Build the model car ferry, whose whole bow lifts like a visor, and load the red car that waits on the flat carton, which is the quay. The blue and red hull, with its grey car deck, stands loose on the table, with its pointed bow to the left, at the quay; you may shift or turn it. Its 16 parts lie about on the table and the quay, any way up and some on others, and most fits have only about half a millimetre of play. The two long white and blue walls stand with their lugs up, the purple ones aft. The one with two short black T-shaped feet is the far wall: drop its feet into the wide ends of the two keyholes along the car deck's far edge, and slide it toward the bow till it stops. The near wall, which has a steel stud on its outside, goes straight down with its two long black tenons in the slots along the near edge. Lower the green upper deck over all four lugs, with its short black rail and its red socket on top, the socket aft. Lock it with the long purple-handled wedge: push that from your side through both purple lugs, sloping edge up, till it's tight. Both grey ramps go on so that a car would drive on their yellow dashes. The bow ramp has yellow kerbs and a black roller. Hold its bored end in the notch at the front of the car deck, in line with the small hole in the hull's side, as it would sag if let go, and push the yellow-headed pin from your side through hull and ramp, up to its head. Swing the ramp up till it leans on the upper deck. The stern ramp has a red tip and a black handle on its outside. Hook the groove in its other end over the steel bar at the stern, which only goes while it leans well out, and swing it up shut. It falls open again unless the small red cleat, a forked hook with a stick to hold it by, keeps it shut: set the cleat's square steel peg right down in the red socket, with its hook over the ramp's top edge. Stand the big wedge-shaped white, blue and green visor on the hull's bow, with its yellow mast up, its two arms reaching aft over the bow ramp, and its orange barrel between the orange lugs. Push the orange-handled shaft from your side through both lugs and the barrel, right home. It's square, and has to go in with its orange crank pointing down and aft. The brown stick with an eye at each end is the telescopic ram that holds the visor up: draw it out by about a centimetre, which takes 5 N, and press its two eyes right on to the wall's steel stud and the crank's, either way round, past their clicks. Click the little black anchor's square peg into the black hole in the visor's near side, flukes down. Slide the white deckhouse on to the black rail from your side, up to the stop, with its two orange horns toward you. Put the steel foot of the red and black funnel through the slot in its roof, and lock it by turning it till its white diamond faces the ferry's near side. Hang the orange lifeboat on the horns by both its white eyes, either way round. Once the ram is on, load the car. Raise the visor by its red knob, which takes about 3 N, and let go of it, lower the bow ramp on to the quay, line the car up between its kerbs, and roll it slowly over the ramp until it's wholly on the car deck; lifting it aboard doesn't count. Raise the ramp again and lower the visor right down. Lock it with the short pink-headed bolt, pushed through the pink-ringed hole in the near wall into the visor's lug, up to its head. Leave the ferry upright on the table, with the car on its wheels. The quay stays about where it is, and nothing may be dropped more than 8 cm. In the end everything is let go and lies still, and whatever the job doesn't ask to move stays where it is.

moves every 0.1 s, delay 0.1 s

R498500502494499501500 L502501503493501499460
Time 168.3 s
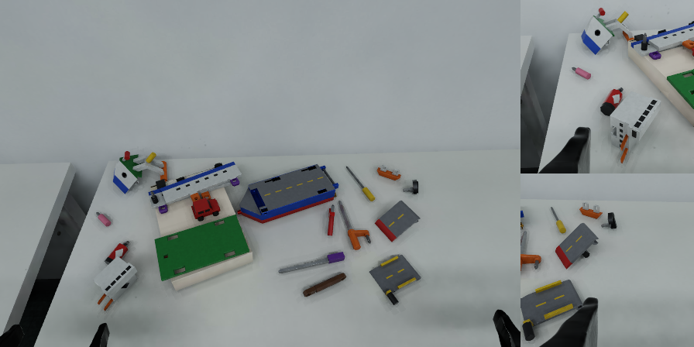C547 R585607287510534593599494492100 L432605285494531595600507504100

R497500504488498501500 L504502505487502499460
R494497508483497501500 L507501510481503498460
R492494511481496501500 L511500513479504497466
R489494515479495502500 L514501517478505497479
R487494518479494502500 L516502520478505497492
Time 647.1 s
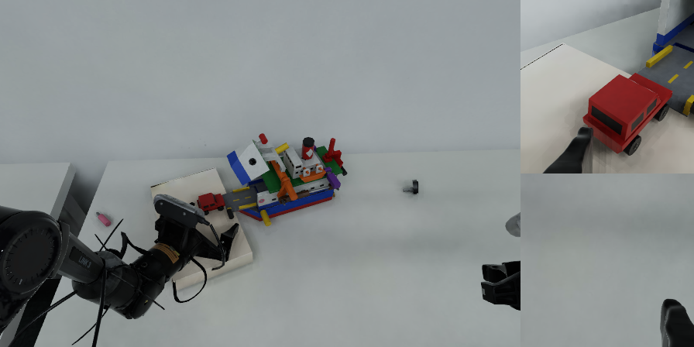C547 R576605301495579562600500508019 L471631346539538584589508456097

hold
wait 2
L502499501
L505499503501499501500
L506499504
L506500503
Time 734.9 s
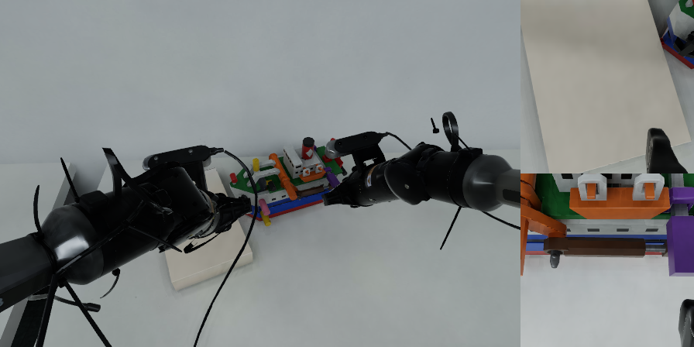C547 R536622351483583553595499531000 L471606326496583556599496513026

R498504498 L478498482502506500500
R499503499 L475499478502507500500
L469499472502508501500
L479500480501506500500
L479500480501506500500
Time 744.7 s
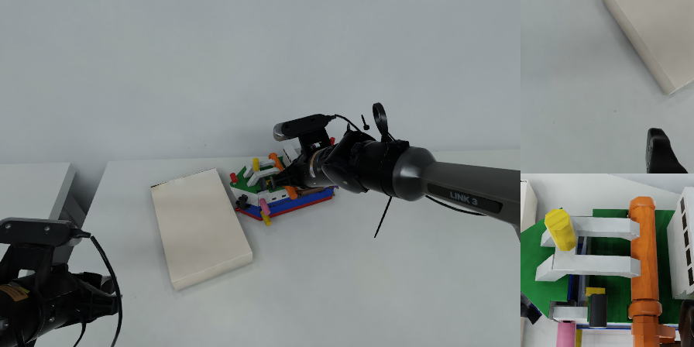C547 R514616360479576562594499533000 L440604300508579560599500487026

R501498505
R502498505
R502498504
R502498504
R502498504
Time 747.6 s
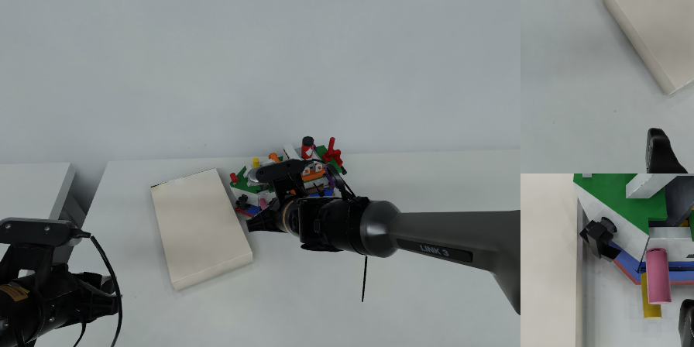C547 R503627345479574563595500532000 L440604300508579560599500487026

R494513487498499499500
R494513487498499498500
R494511488498498498500
R495508489
R497505491
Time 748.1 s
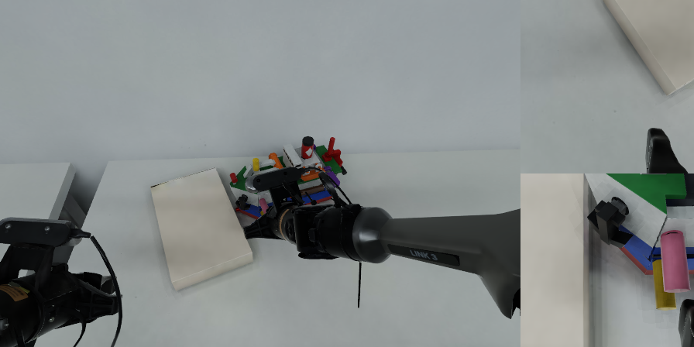C547 R502630343479575562595501532000 L440604300508579560599500487026

R497504491
R497503491
R497503491
R497503492
R499502495
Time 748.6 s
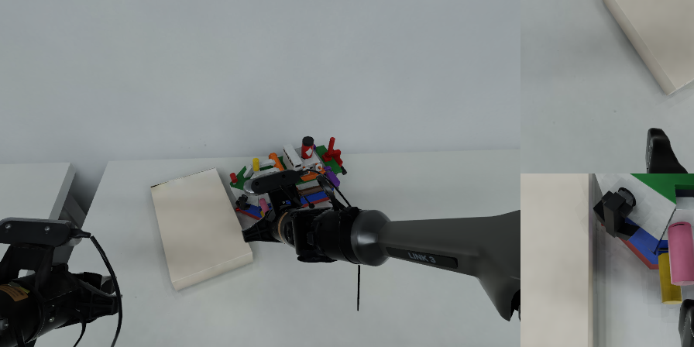C547 R501631341478576561594500533000 L440604300508579560599500487026

hold
hold
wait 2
R499498504
R499498507
R498498509500501500500
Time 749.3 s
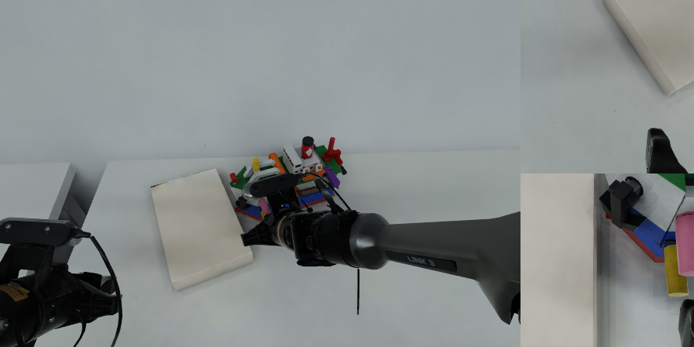C547 R500631341478576561594500534000 L440604300508579560599500487026

R498499509
R499500509
R501501509
R502501509
R502501509
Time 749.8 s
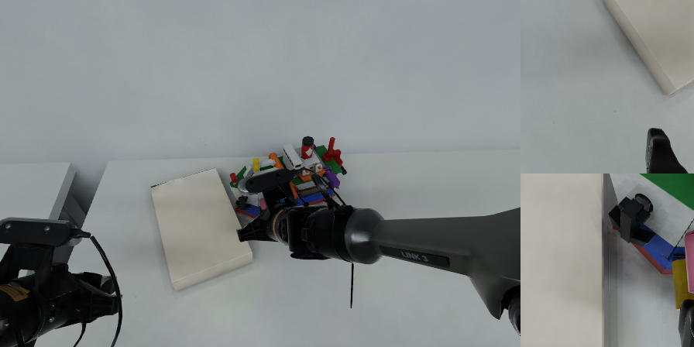C547 R498631343477576561594501534000 L440604300508579560599500487026

R502501508
R502501506
R502501505
R502500505
R502500505
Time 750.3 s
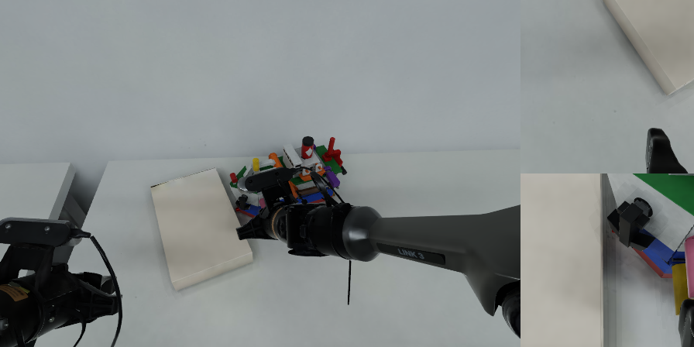C547 R498631344478576561594500534000 L440604300508579560599500487026

R502500505
R502500505
R502499505
R502499504
R502499504
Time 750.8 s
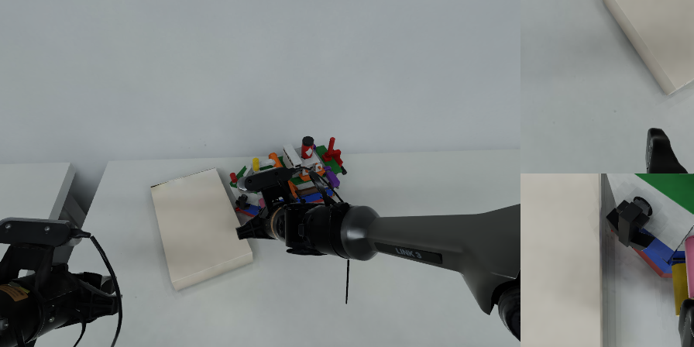C547 R498631344478576561594500534000 L440604300508579560599500487026

R502499503
R502499503
R502499502
hold
hold
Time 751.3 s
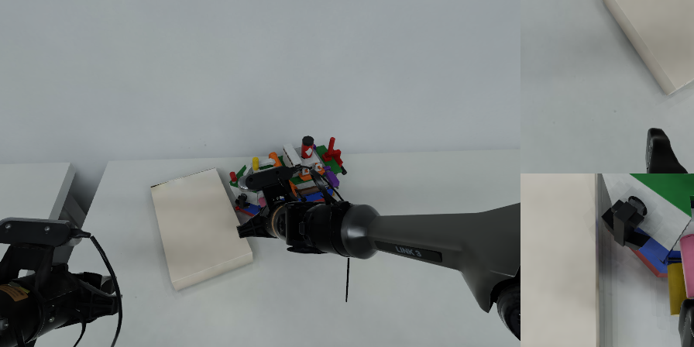C547 R499631344478576561594500533000 L440604300508579560599500487026

hold
R501499497
R502499494
R503500492501501500500
R502499489
R500499485
R498500484
R497501486
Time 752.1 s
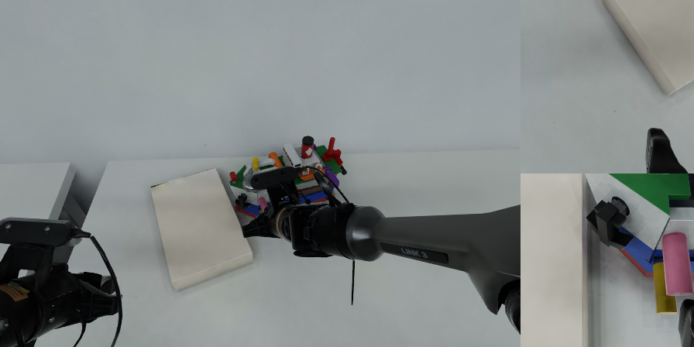C547 R501631344480575563595500531000 L440604300508579560599500487026

R495501487
R495501488
R494501488
R495500490
R497500494
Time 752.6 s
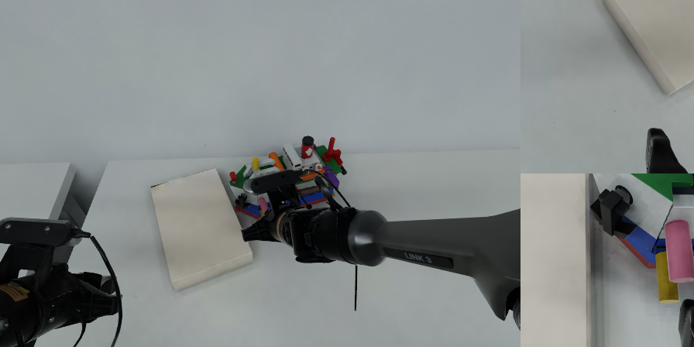C547 R501631342479575562595500532000 L440604300508579560599500487026

R499500497
hold
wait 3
R493493499501507499500
R486485498502513499500
R478484502503517500500
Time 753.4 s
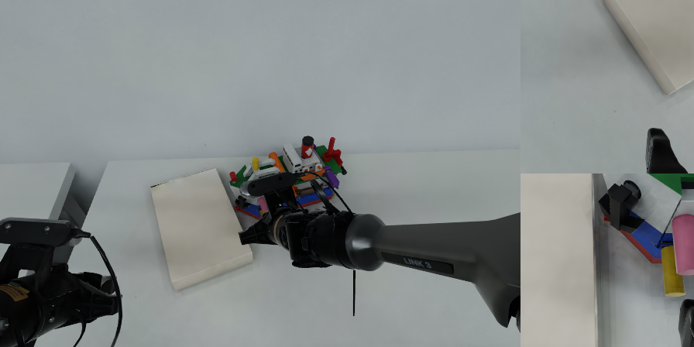C547 R499628341483575565596498527000 L440604300508579560599500487026

R474490505503519501500
R475502509502517501500
R479509511501514501500
R483511511500511501500
R486510510500509501500
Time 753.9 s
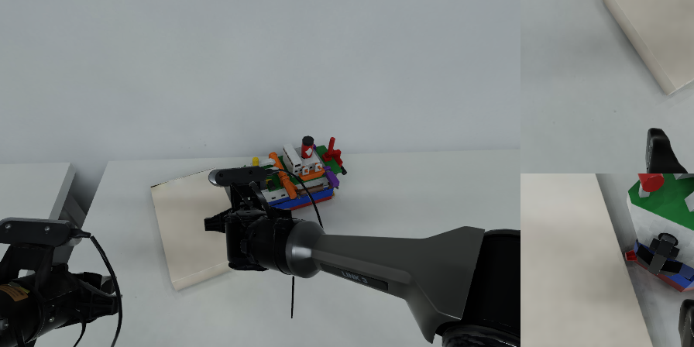C547 R488627344496572570600499507000 L440604300508579560599500487026

R490508507500507500500
R491507505500505500500
R492507504500504500500
R492507505500504501500
R492507505500504501500
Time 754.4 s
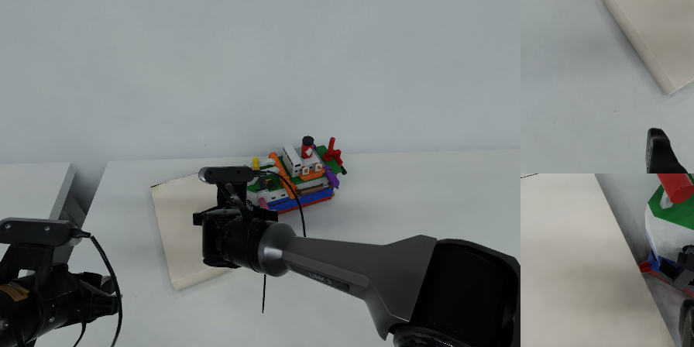C547 R485628347501571571600499499000 L440604300508579560599500487026

R492507505500504501500
R493506504500503500500
R495505502
R497505501
R498504500
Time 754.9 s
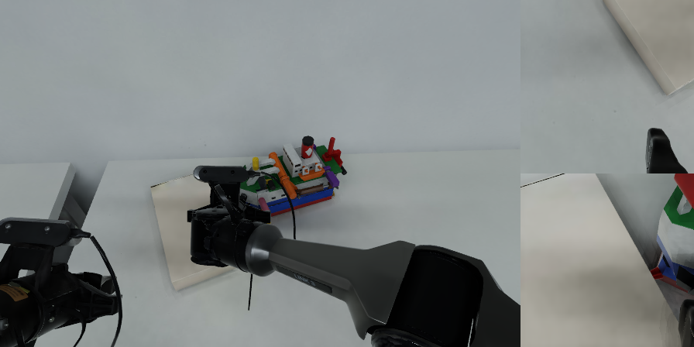C547 R483629348503570571600500495000 L440604300508579560599500487026

R498504500
R498504500
R498504500
R499503500
hold
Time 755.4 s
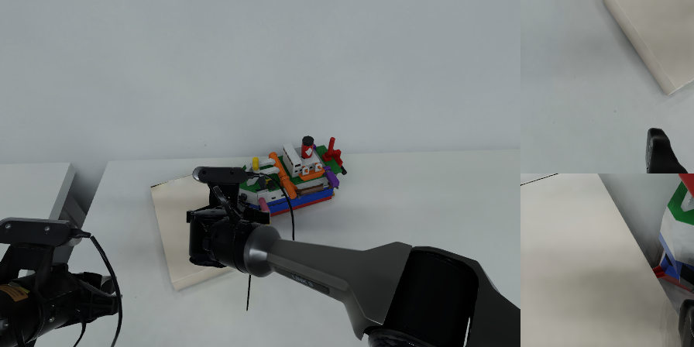C547 R482630348504571571600500495000 L440604300508579560599500487026

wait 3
R502501503
R504501506
R505501508500501500500
R504500507
R505500507
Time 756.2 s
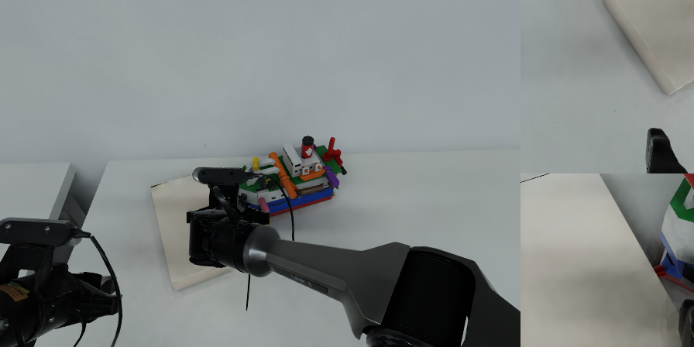C547 R482630348504571571600500495000 L440604300508579560599500487026

R505500507
R504500508
R504500508
R503500507
R503500505
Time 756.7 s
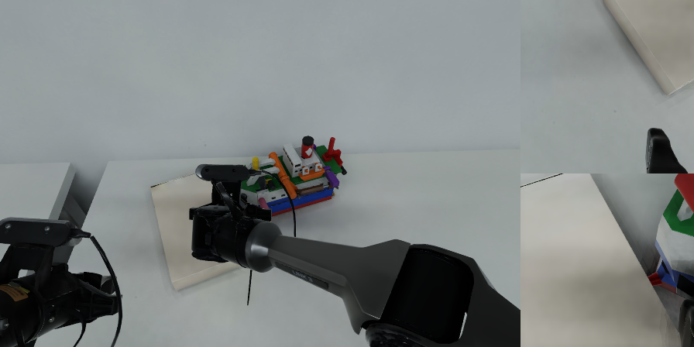C547 R484630350504571571600499494000 L440604300508579560599500487026

R501500504
R501500504
R501500503
R502500503
R502500503
R502500503
R503500503
R503500502
R502500502
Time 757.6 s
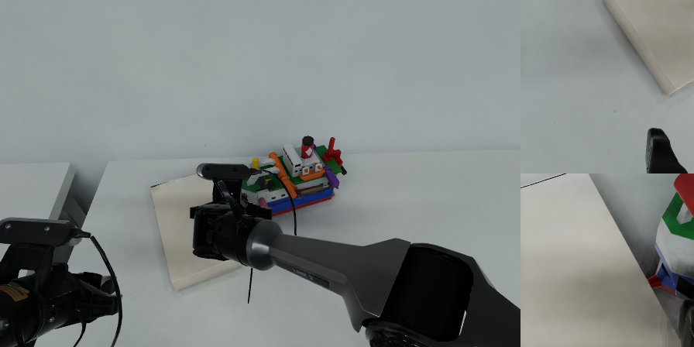C547 R484631351504571570600500495000 L440604300508579560599500487026

R503500502
R503500502
R502500501
R502499501
R502499501
R501499501
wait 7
R498497493
R496494486
R495493481
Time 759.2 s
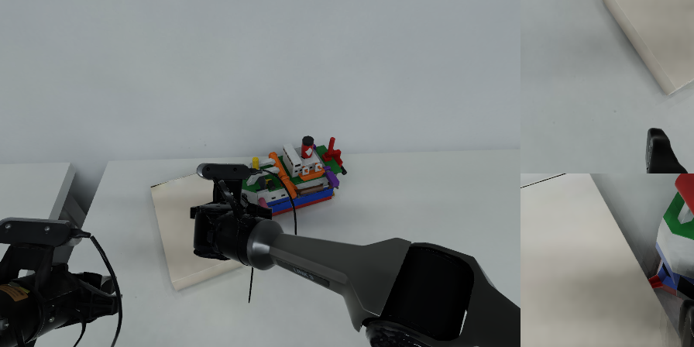C547 R484630350504571570600500495000 L440604300508579560599500487026

R493494483
R491489477
R488484469
R487486472
R487490479
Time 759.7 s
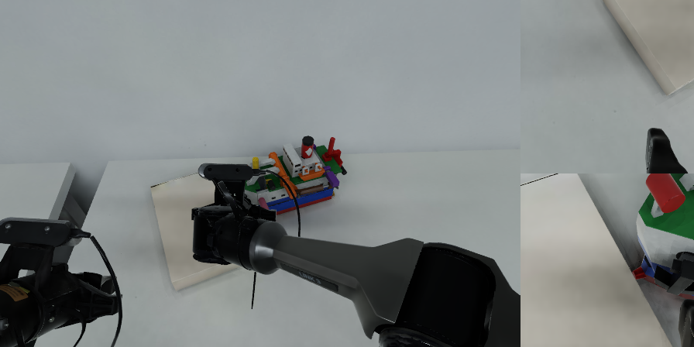C547 R485626346506571570600499493000 L440604300508579560599500487026

R489497485
R491500488
R491500488
R490500488
R491500490
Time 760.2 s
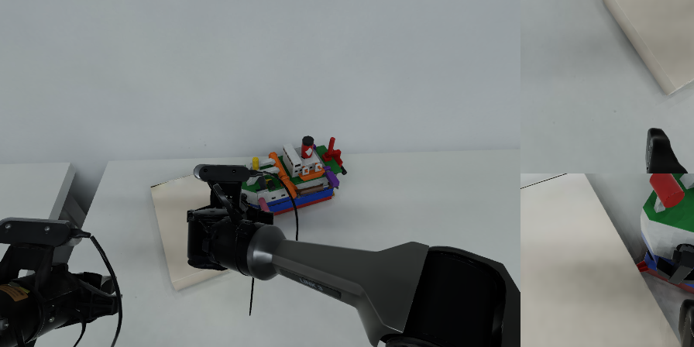C547 R484625344505571571600499493000 L440604300508579560599500487026

R494499493
R498499497
hold
hold
hold
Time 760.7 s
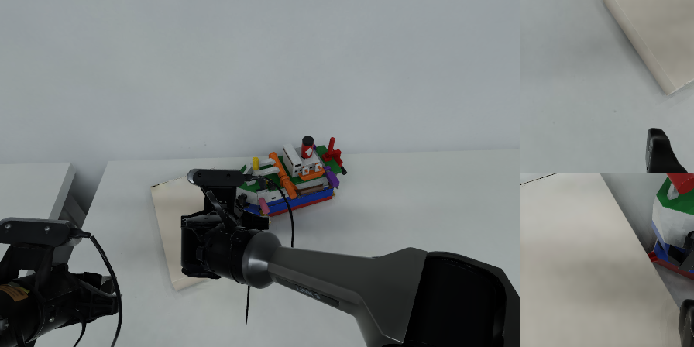C547 R482625342504571571600500495000 L440604300508579560599500487026

hold
R514498495499499500540
R528496490499499500540
R524495492500499501540
R525493493500498502540
R529493491500497501535
R535493488499497501519
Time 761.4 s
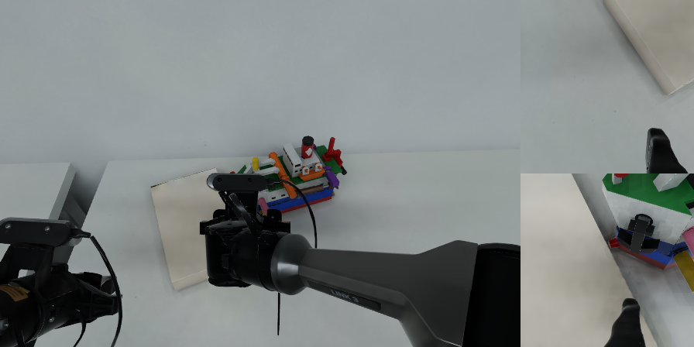C547 R493623336504572569600498496074 L440604300508579560599500487026

R537492487499497501506
R538492487
R538492487
R537492487499497501500
R537492486499497501500
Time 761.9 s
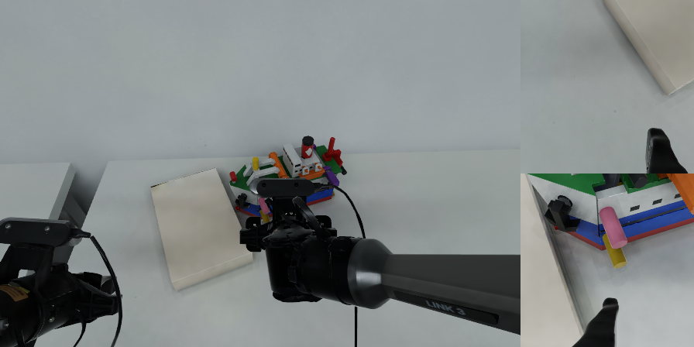C547 R509620330503573568600498497080 L440604300508579560599500487026

R537493486499497501500
R538493485499497501500
R538493485499497501500
R537493485499497500500
R537493485498497500500
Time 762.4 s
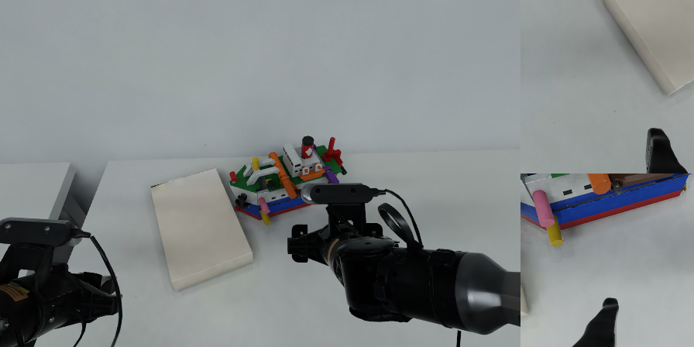C547 R527615322501575567600500499080 L440604300508579560599500487026

R537493485498496499500
R538494485498496500500
R538495483498497500500
R537495483498497500500
R536494483498497500500
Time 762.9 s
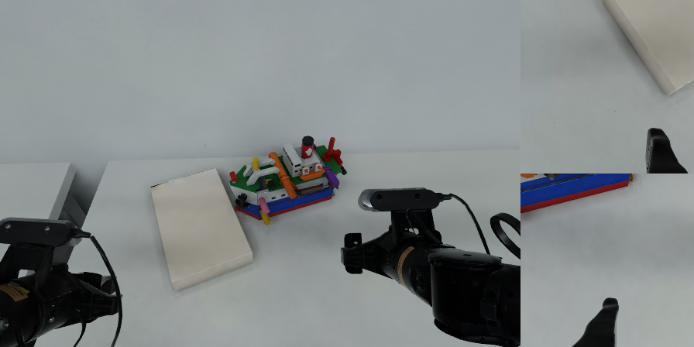C547 R544611316500575566600499501080 L440604300508579560599500487026

R536494483497496500500
R537494483497496500500
R535494484497496500500
R534494484498496500500
R531494485499496501500
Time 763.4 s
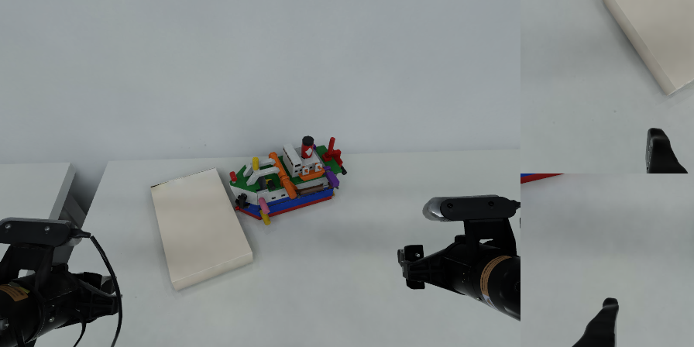C547 R561608308499578563600499503080 L440604300508579560599500487026

R522495489499497501500
R517496492500497501500
R514496495
R514496495500497500500
R510496497
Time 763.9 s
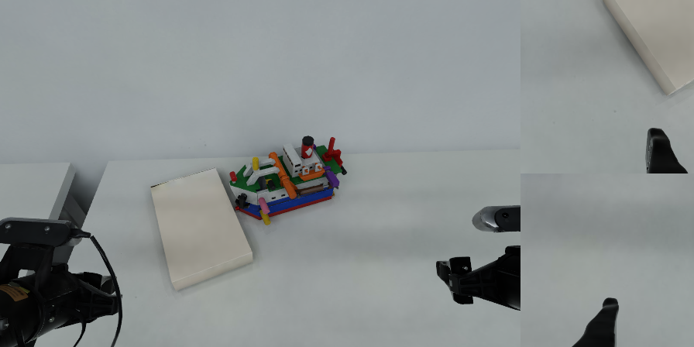C547 R571606303498579561600499505080 L440604300508579560599500487026

R508496498
R507498498
R507498498
R507498498
R507498499
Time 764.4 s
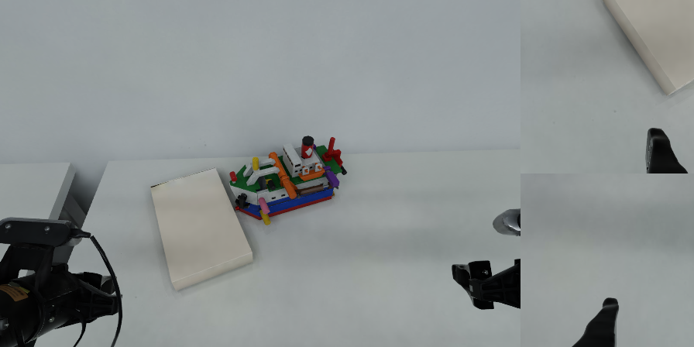C547 R574605302497579561600499506080 L440604300508579560599500487026

R507498499
R505499500
R502499501
R500499502
R500499502
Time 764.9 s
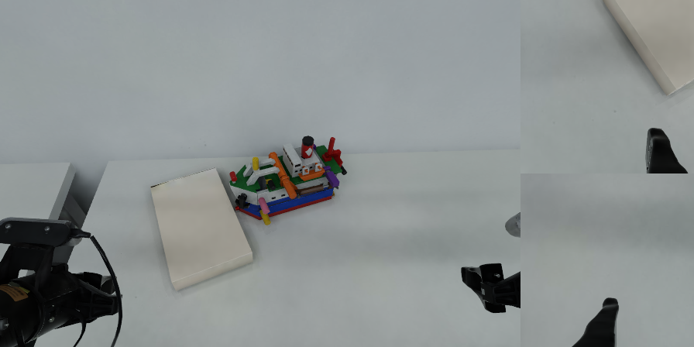C547 R576605301496579561600500507080 L440604300508579560599500487026

R500499502
R500499502
R500499502
R500499502
R500499502
